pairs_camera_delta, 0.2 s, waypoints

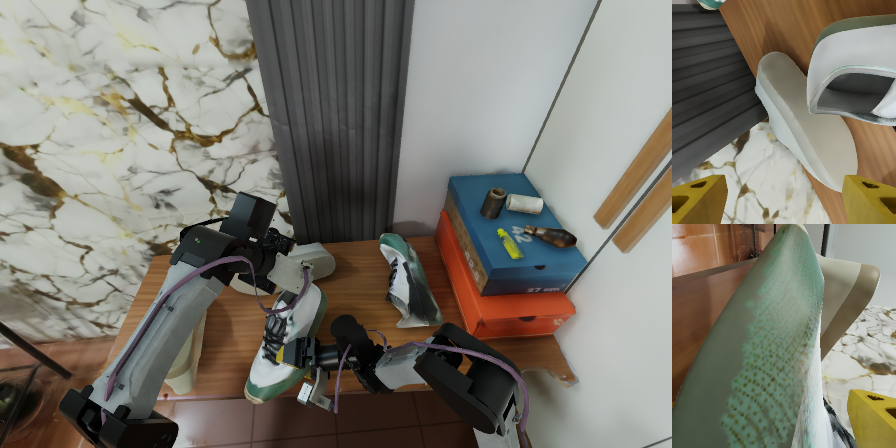R -113 321 795, -95 20 24, -31 -61 -73, 64. L -114 83 718, 26 19 95, -39 92 -8, 58. Camera 872, -2 -69 -72

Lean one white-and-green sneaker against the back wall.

R: position x=-4 y=-24 z=-19 rotation rx=+6.2 ry=-5.1 rz=+3.3 grip=-41 | L: position x=+13 y=-2 z=+3 rotation rx=+1.0 ry=+2.0 rz=+4.2
